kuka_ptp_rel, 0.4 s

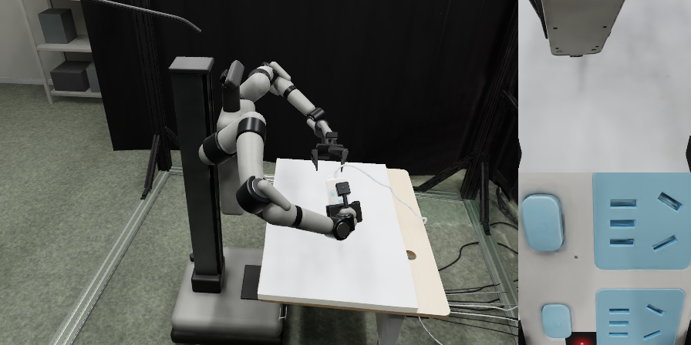R joints -39 72 -57 -101 36 -27 -63, 418 -138 117, -11 88 -46, 98 18 11, 69. L joints -42 76 -60 -126 43 -5 -44, 388 40 169, -1 -91 -41, -100 1 0, 89. Torso joints 440. Base. Camera 221 -1312 1066, -6 82 -56, 100 7 0

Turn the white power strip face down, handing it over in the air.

R: PTP_REL {A1 9.51, A2 -2.76, A3 -1.86, A4 -0.96, A5 14.33, A6 -7.46, A7 3.39}
R: GRIP(50.0)
L: PTP_REL {A1 10.87, A2 -12.25, A3 2.60, A4 7.37, A5 2.87, A6 -13.52, A7 1.18}
